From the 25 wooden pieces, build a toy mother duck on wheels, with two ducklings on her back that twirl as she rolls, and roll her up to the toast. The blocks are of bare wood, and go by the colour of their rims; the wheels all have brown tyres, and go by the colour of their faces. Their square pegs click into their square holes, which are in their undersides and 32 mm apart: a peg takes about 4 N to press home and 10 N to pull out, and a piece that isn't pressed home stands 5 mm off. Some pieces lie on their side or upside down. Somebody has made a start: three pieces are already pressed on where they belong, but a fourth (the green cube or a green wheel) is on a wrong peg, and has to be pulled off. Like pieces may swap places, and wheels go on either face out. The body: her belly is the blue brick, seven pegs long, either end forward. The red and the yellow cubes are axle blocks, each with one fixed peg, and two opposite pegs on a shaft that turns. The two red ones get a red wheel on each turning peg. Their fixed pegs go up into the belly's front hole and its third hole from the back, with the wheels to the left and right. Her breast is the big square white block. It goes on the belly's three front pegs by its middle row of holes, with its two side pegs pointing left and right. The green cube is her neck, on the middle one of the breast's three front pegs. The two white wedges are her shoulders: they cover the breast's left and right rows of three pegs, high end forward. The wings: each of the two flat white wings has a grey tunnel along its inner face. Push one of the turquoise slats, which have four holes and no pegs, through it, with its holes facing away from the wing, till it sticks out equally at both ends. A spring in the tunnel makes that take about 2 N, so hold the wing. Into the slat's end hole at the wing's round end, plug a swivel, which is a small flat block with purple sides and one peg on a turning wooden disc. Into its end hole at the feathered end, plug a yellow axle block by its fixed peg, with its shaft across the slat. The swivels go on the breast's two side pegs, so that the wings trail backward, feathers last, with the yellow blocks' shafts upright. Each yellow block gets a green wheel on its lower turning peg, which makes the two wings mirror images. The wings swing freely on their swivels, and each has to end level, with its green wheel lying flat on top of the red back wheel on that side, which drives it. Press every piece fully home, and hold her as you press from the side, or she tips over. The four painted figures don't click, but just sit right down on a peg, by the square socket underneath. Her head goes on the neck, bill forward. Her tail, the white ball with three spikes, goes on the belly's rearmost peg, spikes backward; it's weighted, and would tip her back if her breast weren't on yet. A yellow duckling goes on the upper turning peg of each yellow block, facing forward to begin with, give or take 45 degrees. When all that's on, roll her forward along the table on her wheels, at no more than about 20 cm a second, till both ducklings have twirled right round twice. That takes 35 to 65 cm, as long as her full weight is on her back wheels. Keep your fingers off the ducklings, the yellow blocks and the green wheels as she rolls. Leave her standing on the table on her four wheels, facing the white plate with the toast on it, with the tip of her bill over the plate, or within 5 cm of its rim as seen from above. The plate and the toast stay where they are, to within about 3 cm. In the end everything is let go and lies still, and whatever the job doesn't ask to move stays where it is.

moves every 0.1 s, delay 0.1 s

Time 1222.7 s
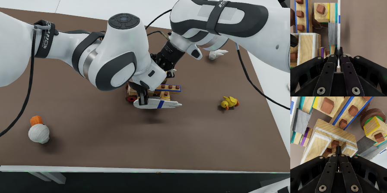C556 R531648363460587471557499418000e596543279 L529652341528596500505499400006e423546272

R503538503500498498500
R503538503500498498500
R503538503500498498500
R503538503500498498500
R503538503500498498500
R503538503500498498500
R503538503500498498500
R503538503500498498500
R503538503500498498500
R503538503500498498500
R503538503500498498500
R503538503500498498500
R503538503500498498500 L498500500500500499495
R503538503500498498500 L498500500
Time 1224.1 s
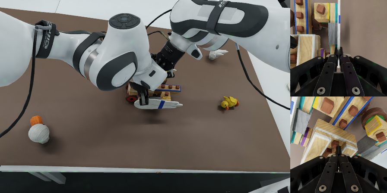C556 R531648363460587471557499418000e596543279 L529652341529596500506498400006e424546272

R503538503500498498500 L498500501
R503538503500498498500 L497500501
R503538503500498498500 L497500501
R503538503500498498500 L497500501
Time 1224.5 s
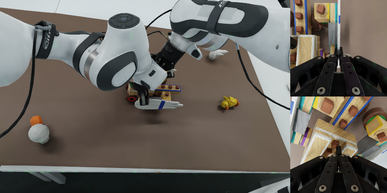C556 R531648363460587471557499418000e596543279 L530652341530595499505498400006e424546272

R503538503500498498500 L497500501
R503538503500498498500 L497500501
R503538503500498498500 L498500501
R503538503500498498500
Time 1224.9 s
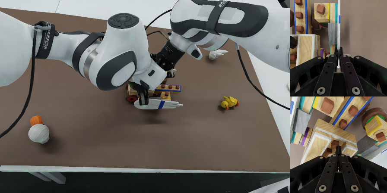C556 R531648363460587471557499418000e596543279 L529652341530596499505498400006e423546272

R503538503500498498500
R503538503500498498500
R503538503500498498500 L499499502
R503538503500498498500 L499500504
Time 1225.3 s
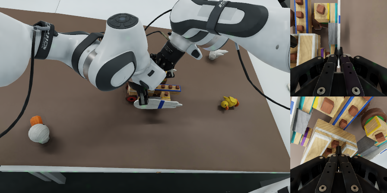C556 R531648363460587471557499418000e596543279 L529652341530595500505498400006e423546272

R503538503500498498500 L499500506
R503538503500498498500 L500500508501501500495
R503538503500498498500 L500500508
R503538503500498498500 L500500508
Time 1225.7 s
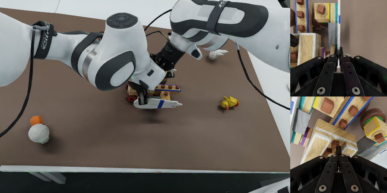C556 R531648363460587471557499418000e596543279 L529652341530595500505499400006e423546272

R503538503500498498500 L500500508
R503538503500498498500 L500500508
R503538503500498498500 L500500508
R503538503500498498500 L500500507
R503538503500498498500 L500500507
R503538503500498498500 L500500507
R503538503500498498500 L500500505
R503538503500498498500 L500500502
R503538503500498498500 L501500499
R503538503500498498500 L501500496
R503538503500498498500 L501500496
R503538503500498498500 L501500496
R503538503500498498500 L501500496
R503538503500498498500 L501500496
R503538503500498498500 L501500496
R503538503500498498500 L501500496
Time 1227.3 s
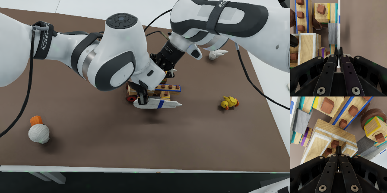C556 R531648363460587471557499418000e596543279 L529652341530595501505499400006e423546272

R503538503500498498500 L501500496
R503538503500498498500 L500501496
R503538503500498498500 L500501496
R503538503500498498500 L500501497
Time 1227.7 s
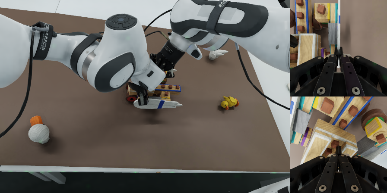C556 R531648363460587471557499418000e596543279 L529652341530595501504500400006e423545271

R503538503500498498500
R503538503500498498500
R503538503500498498500
R503538503500498498500
R503538503500498498500
R503538503500498498500
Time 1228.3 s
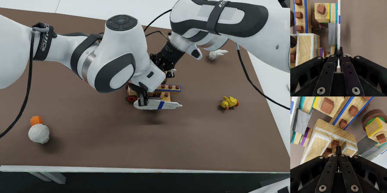C556 R531648363460587471557499418000e596543279 L529652341530595501504499400006e423545271

R503538503500498498500
R503538503500498498500
R503538503500498498500 L500500501499500499495
R503538503500498498500 L500500503
R503538503500498498500 L500500503
R503538503500498498500 L500500502
R503538503500498498500 L500500502
R503538503500498498500 L500500502
R503538503500498498500 L500500502
R503538503500498498500 L501500502
R503538503500498498500
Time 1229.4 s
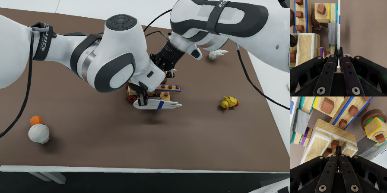C556 R531648363460587471557499418000e596543279 L528652341530595501506499400006e423545271

R503538503500498498500
R503538503500498498500
R503538503500498498500
R503538503500498498500
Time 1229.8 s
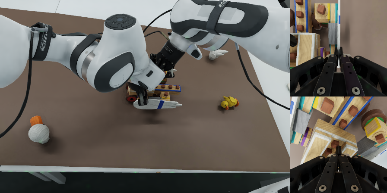C556 R531648363460587471557499418000e596543279 L529652341531595500505499400006e423545271

R503538503500498498500 L502500501
R503538503500498498500 L502500501
R503538503500498498500 L502500501
R503538503500498498500 L502500501
R503538503500498498500 L501501501
R503538503500498498500
R503538503500498498500
R503538503500498498500
R503538503500498498500
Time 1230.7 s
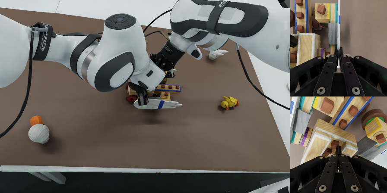C556 R531648363460587471557499418000e596543279 L529652341531595500505499400006e423546271

R503538503500498498500
R503538503500498498500 L500500503501500500495
R503538503500498498500 L500499505
R503538503500498498500 L499499507
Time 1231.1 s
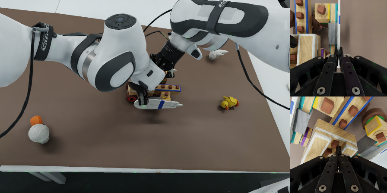C556 R531648363460587471557499418000e596543279 L529652341531595500505498400006e423546272

R503538503500498498500 L499499508
R503538503500498498500 L499500506
R503538503500498498500 L499500505
R503538503500498498500 L499500503
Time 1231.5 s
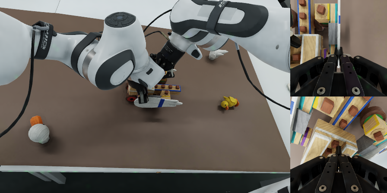C556 R531648363460587471557499418000e596543279 L529652343532595500505499400006e423546273

R503538503500498498500 L499499502
R503538503500498498500 L499499502
R503538503500498498500 L499499502
R503538503500498498500 L499500502
R503538503500498498500 L499500502
R503538503500498498500 L499500502
R503538503500498498500 L499500502
R503538503500498498500 L499500502
R503538503500498498500 L499500502
R503538503500498498500 L499500502
R503538503500498498500
R503538503500498498500
R503538503500498498500 L499499505501499500495
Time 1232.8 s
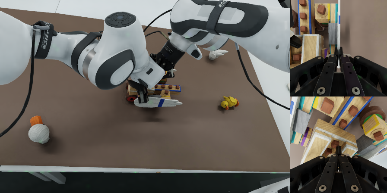C556 R531648363460587471557499418000e596543279 L529652343531595500504499400006e423546273

R503538503500498498500 L500499509
R503538503500498498500 L500499509
R503538501500497498500 L500499511502499499495
R503538499500497498500 L499498513
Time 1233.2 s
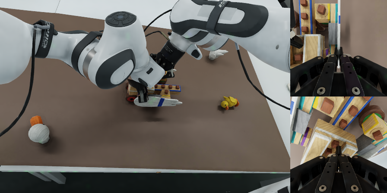C556 R531648363460587471557499418000e596543279 L529652344531595501504500400006e423546273

R503538497499497498500 L499498513503499499495
R503538495499497498500 L499497516503499499495
R503538495499497498500 L499497516506500499495
R503538495499497498500 L500497516508501498495
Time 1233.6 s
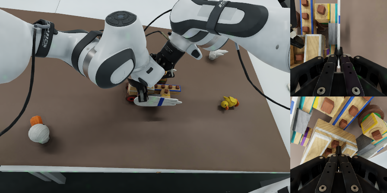C556 R531648363460587471557499418000e596543279 L529652344531595501503500400006e424546273

R503538495499497498500 L500497516506500498495
R504538495499497498500 L500497516503498497495
R504538495499497498500 L500497516503498497495
R504538495499497498500 L500497516503498497495
